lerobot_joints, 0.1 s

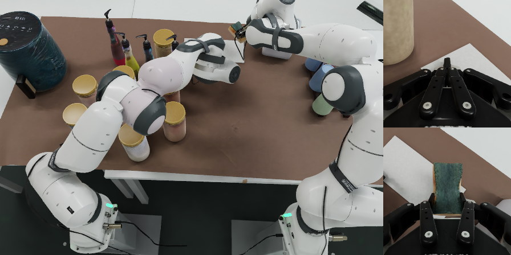R joints -10 36 29 -92 -12 149 -16, 757 -167 111, 36 27 -89, 61 -80 0, 46. L joints -47 52 5 -76 71 117 -140, 718 73 20, 69 56 -46, 71 -65 26, 0. Camera -196 18 1077, 44 2 -90, 5 -100 0
{"right_j1.pos": -9.9, "right_j2.pos": 35.6, "right_j3.pos": 29.5, "right_j4.pos": -92.2, "right_j5.pos": -11.6, "right_j6.pos": 149.3, "right_j7.pos": -16.0, "right_grip.pos": 53, "left_j1.pos": -46.9, "left_j2.pos": 52.4, "left_j3.pos": 5.1, "left_j4.pos": -76.1, "left_j5.pos": 71.0, "left_j6.pos": 117.1, "left_j7.pos": -140.3, "left_grip.pos": 0}

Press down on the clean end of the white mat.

{"right_j1.pos": -10.9, "right_j2.pos": 22.7, "right_j3.pos": 27.3, "right_j4.pos": -103.5, "right_j5.pos": -9.9, "right_j6.pos": 150.0, "right_j7.pos": -5.6, "right_grip.pos": 25, "left_j1.pos": -46.7, "left_j2.pos": 53.2, "left_j3.pos": 4.9, "left_j4.pos": -76.0, "left_j5.pos": 70.8, "left_j6.pos": 117.5, "left_j7.pos": -140.8, "left_grip.pos": 0}
